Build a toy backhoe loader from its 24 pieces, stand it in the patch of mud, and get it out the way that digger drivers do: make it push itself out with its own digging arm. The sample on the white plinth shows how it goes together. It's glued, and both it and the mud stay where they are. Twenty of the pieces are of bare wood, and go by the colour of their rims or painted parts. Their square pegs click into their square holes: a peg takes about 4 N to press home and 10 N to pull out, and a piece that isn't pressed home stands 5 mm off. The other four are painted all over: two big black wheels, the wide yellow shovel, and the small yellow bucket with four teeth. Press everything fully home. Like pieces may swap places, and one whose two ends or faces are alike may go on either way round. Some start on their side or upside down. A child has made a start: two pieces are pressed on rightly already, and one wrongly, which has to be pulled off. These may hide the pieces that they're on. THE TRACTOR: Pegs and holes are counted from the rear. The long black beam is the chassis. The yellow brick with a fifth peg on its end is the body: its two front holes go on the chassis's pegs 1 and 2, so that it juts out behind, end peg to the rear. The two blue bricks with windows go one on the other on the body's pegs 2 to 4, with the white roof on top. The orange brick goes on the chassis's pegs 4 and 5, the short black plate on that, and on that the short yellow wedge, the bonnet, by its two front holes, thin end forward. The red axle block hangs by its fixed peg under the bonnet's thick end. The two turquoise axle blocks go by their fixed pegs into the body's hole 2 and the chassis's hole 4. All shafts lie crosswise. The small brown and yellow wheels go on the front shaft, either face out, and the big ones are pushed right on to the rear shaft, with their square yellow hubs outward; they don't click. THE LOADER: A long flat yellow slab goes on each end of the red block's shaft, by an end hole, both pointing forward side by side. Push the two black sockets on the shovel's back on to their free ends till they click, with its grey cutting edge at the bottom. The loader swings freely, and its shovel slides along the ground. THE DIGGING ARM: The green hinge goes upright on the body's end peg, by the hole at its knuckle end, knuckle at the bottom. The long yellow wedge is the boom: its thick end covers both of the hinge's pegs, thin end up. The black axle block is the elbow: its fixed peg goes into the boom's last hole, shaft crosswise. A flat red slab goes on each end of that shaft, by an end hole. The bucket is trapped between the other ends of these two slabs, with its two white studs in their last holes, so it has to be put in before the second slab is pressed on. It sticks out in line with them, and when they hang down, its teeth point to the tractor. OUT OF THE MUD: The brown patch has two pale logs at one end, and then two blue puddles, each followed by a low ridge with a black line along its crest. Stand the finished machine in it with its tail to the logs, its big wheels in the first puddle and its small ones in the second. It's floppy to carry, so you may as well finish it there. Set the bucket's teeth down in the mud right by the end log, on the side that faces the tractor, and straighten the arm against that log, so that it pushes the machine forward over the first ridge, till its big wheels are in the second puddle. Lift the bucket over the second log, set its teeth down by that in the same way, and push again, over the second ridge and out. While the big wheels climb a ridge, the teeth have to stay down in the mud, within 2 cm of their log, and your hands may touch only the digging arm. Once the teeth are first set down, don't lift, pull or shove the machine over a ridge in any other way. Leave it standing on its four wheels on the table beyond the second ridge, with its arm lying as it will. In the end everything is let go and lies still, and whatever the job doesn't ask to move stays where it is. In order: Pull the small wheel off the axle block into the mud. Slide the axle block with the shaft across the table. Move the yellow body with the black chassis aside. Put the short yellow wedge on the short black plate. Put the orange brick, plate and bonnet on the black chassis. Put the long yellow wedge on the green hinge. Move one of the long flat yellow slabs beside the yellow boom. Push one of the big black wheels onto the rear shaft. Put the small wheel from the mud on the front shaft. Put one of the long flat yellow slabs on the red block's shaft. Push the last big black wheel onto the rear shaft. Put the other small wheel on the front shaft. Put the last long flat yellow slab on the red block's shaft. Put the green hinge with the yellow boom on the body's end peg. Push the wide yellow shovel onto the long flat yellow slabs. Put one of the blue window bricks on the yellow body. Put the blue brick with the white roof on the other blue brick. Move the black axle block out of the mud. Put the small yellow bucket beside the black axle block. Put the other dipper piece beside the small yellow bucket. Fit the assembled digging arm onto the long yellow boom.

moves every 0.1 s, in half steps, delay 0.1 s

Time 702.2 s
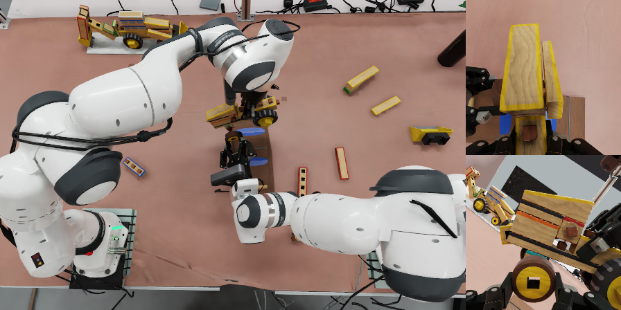C572 R495726340484505599581444516052e575626254 L504713353478597491490506599032e424618290

R486500512500500494490
R488500512500500494490
R488500508500498494490
R488498506500498494490
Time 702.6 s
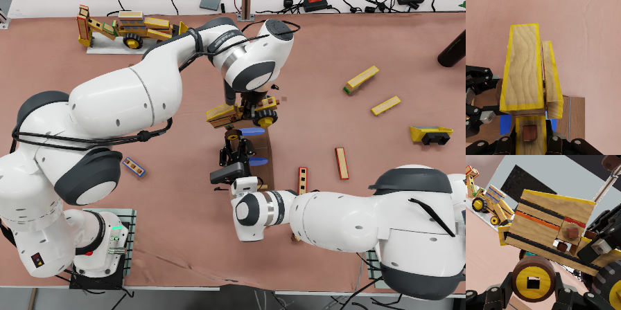C572 R495726342485505599581444516052e575626255 L504713353478597491490506599032e424618290

R488498504
R490498504
R490498504
R494498502
